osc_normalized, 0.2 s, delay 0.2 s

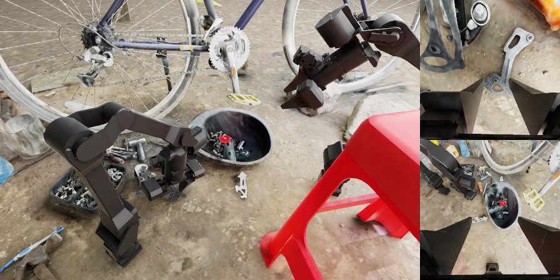R 118 -169 309, 41 54 -74, 79 -61 0, 86. L 130 166 21, 6 13 -99, 31 -94 -11, 44. Camera -340 211 632, 72 -25 -65, -33 -94 0

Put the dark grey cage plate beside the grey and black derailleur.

[0.000, 0.000, 0.000, 0.000, 0.000, 0.000, -1.00, 0.000, 0.000, 0.000, -0.004, -0.002, -0.002, -0.33]
